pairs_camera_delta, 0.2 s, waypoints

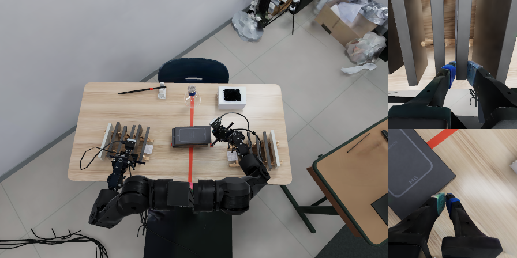R 105 11 1201, -45 -16 88, 68 -70 22, 0. L -313 142 1126, -7 -1 100, 98 21 7, 13. Camera 1210, -1 -33 -94

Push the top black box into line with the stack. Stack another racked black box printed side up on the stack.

R: position x=-14 y=+4 z=+0 rotation rx=-0.6 ry=-1.1 rz=-0.4 | L: position x=+0 y=+0 z=+0 rotation rx=+0.0 ry=+0.0 rz=+0.2 grip=-13
